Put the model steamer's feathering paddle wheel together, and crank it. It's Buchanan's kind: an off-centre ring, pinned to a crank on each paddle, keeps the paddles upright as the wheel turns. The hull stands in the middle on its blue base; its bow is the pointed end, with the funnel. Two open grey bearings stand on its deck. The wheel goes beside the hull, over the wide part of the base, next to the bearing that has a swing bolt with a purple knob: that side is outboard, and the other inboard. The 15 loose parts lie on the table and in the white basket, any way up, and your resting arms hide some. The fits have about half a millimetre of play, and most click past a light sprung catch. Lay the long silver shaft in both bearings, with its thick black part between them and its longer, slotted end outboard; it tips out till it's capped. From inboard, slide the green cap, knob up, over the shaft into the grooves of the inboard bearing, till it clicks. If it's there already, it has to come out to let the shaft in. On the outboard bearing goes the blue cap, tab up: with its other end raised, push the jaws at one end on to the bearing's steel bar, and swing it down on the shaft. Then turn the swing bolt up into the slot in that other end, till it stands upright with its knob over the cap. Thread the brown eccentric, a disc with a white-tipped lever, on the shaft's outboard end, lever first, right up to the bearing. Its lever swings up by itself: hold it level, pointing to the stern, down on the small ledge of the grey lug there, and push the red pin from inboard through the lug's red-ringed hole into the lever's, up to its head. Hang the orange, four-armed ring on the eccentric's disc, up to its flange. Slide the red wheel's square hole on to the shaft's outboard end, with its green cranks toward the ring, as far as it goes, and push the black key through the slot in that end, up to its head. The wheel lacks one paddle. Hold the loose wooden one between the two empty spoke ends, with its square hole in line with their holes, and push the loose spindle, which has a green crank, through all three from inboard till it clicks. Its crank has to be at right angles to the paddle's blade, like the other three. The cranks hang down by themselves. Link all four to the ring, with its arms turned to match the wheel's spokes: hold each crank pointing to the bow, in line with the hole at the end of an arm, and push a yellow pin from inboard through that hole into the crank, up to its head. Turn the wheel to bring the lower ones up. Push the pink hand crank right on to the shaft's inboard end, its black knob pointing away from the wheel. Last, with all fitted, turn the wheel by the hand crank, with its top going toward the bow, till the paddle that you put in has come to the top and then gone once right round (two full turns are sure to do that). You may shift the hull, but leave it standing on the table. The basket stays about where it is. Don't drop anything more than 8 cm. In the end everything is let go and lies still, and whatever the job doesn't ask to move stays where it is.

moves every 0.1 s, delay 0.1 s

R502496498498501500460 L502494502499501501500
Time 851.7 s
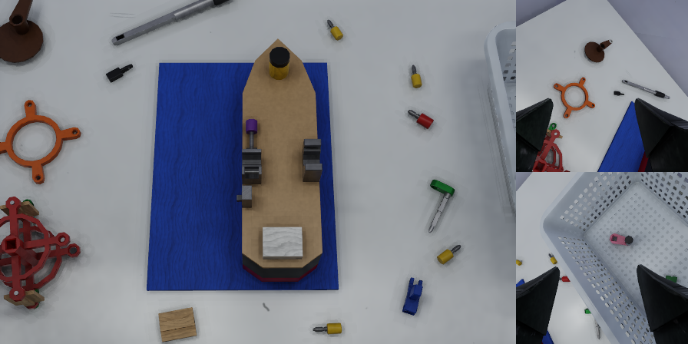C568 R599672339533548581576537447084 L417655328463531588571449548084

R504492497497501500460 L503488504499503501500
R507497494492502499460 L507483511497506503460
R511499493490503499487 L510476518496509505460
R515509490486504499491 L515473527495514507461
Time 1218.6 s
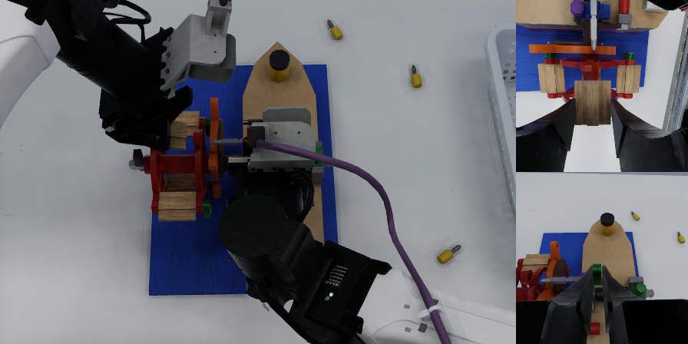C568 R504670334498515599600498502009 L478671332557581487503483402035

R501501501 L502496506504501495490
R500501502500501499492 L502498505504501495490
R497501501 L502501505504501495490
R494501500 L502503505504501495490
R494501500 L503499506505501495490
R491500501501499500492 L503496507505501495490
R490497501 L502496506505501495490
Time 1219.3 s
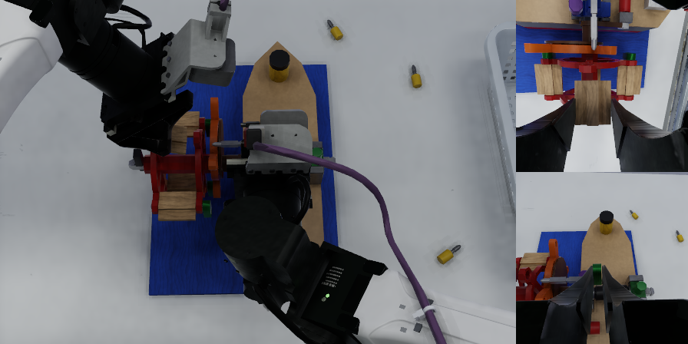C568 R504672334499515599600497502009 L478674332557581486503481402035

R490496502 L502496505505500495490
R490496502 L502496505505501495490
R492495502 L502496504504501496490
R493494502 L502496504504501496490
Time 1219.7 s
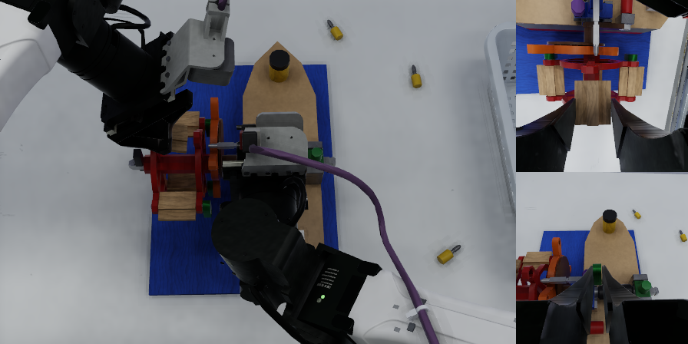C568 R502673334498515599600497502009 L478674332558580487503482402035

R493493502 L502496504504501496490
R494493502 L502496504504501496490
R493493502 L502496504504501496490
R494493502 L502496504504501496490
R494493502 L501496504503501497490
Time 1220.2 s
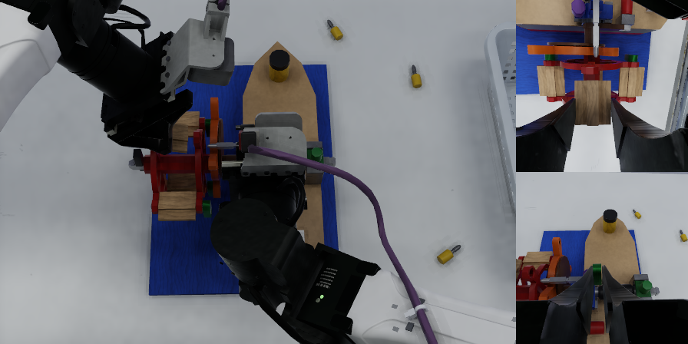C568 R502672334498515599600497502009 L478674332559580487503483402035

R494493502 L501496503503501498490
R494493502 L501496503
R494493502 L501496502
R494494501 L501496501
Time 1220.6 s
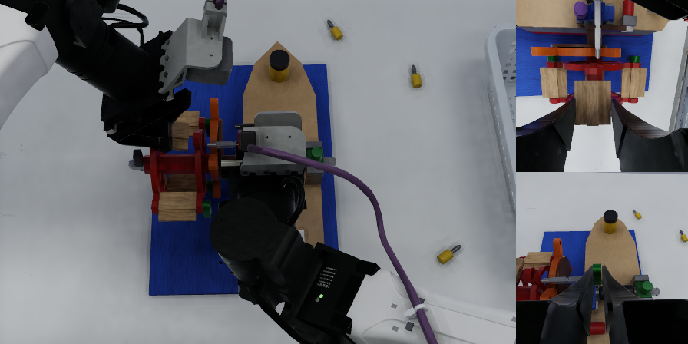C568 R502672334498514599600498502009 L478674333560579488502484401035

R497498501 L501496501
R499500500 L501497501
L501497501
L501497501
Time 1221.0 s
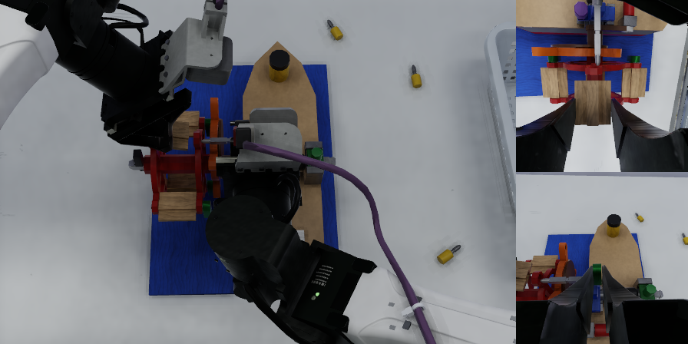C568 R501670334498514599600498502009 L479674333560579488502484401035

L501496501
L500496500
L500496500
L503497500501500496490
L505497500502499493490
L505498500502499491490
L505499500502499490490
L504501501501499489490
L504504501501499489490
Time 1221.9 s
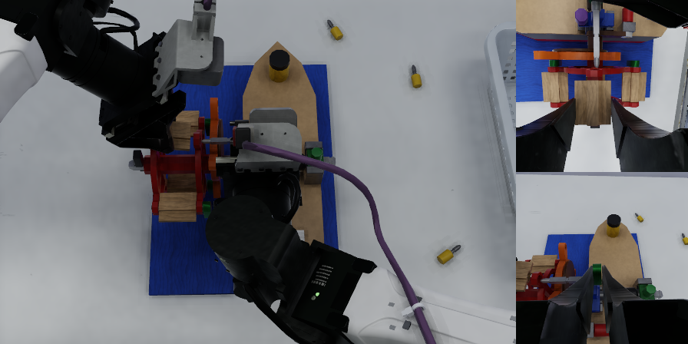C568 R501670334498514599600498502009 L479673333566575491502486401035

L503506500500499489490
L503508500499500490490
L503510501499500492490
L503511501498500494490
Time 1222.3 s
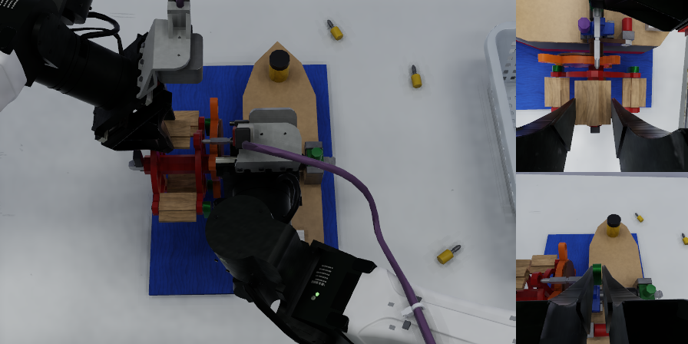C568 R501670334498514599600498502009 L479672333574566494502488401035

L503512500498501496490
L503513498497501498490
L503513498497501499490
L503514497497502500490
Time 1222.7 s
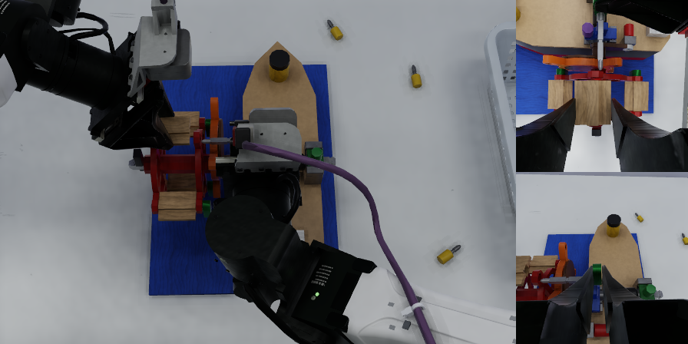C568 R501670334498514599600498502009 L478672333578562495503489401035

L504514497497502501490
L503514497497502501490
L503514497496501502490
L503514497496501502490
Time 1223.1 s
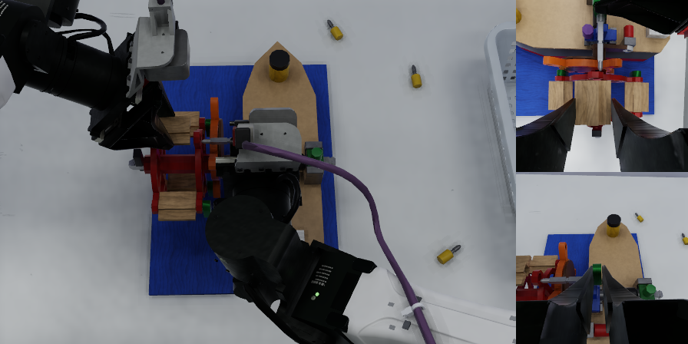C568 R501670334498514599600498502009 L479672333579561495502489401035

L503514497496501502490
L503514497496501502490
L503514497496501502490
L503514497496501502490
L503514497496501502490
L502514498496501502490
L501514498496501502490
L503513497495502505490
L506513496495503507490
L505511497494503510490
L504510499495503512490
L501505500496502512490
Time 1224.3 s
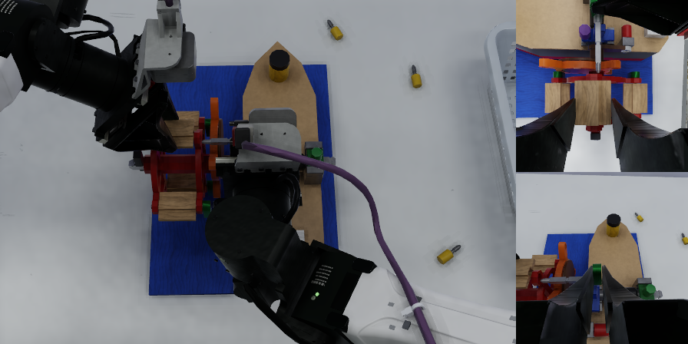C568 R501671334498514599600498502009 L480675332576565491501484401035

L501496502499501510490
L503494502500501507490
L504495502500501505490
L505496502500500503490
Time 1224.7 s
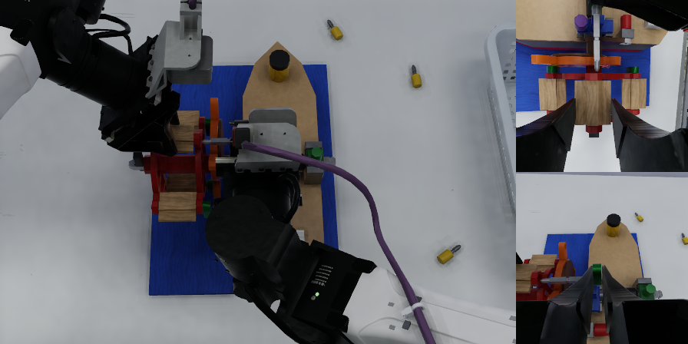C568 R501671334498514599600498502009 L480675332571570489501483401035

L506496503
L506496503
L506496503
L506496503
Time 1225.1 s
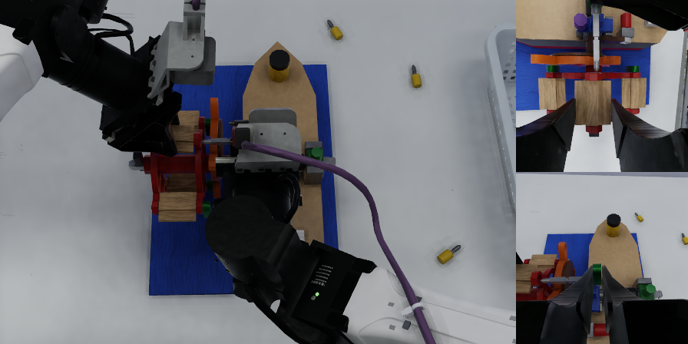C568 R501671334498514599600498502009 L480675332570570489501484401035

L505495503
L506495503
L506496503
L506496503
L506495503
L506495503
L505495503
L505495503
L506496503
L506496503
L504496503501500499490
L503496502502499496490
L502497502503499494490
L502499501503499492490
L502494501504499491490
L502490503506499490490
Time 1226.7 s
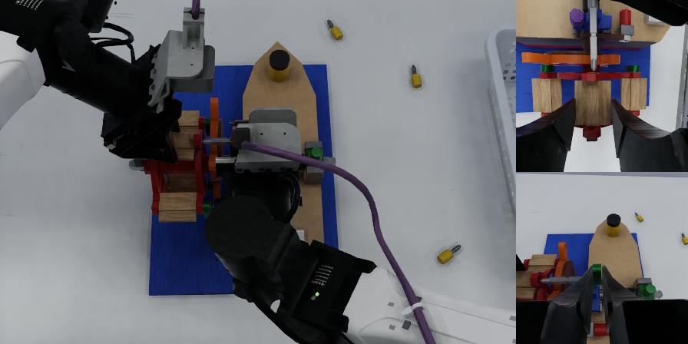C568 R501671334498514599600498502009 L480678331571569488501482402035

L501487504506499491490
L501486504506499493490
L502486505505499494490
L502488504504499496490
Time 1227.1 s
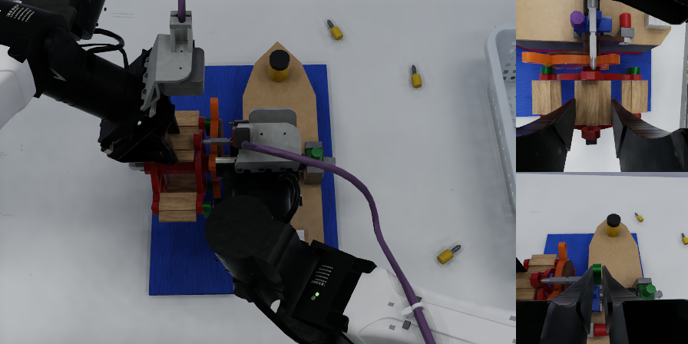C568 R501671334498514599600498502009 L479679331575565490501484401035

L501488503503499496490
L501488502503499497490
L501488502503499497490
L501488502503499497490
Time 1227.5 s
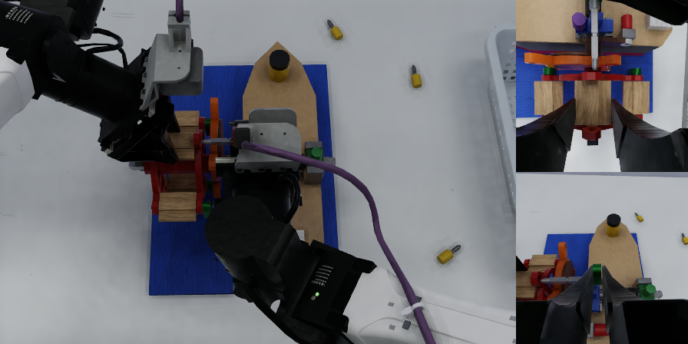C568 R501671334498514599600498502009 L479679331576565491501485401035

L501488502502500497490
L501488502502500497490
L501488502502500497490
L501488502502499497490
L501488502502499497490
L501488502502500497490
L501488502502500497490
R499501501 L501488502502500497490
R498501501501500499492 L501489502502500497490
R496501500 L501488502502500497490
R494500498 L501489502502500497490
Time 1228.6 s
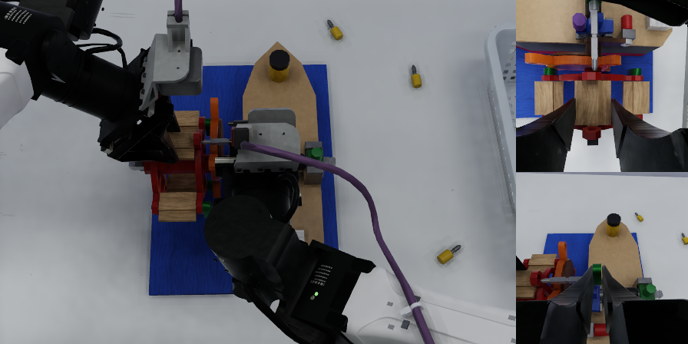C568 R501671334498514599600497503009 L479678332576564491501485401035

R493497498 L501489502502500498490
R493495498 L501490502502500498490
R494495497502500502492 L501490502502500498490
R493496497502499502492 L501490502503500498490
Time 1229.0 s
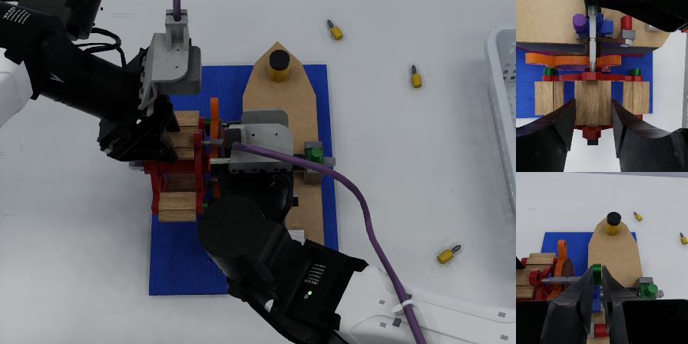C568 R500672335499514599600495502009 L479678332576564491501485401035

R493496497502499502492 L501490502503500498490
R493496497502499502492 L501490502503500498490
R493496497502498503492 L501490502503500498490
R493496497502498503492 L501490502502500498490
